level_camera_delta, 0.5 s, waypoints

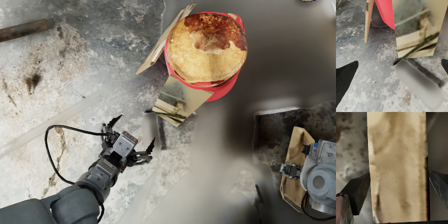R 358 1190 146, 6 98 21, 97 0 -25, 74. L -76 1071 246, 38 56 74, 82 16 -55, 100. Camera 1199, 0 97 26, 100 0 0

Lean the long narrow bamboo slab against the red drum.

R470470527506505520488 L500500501500500500501
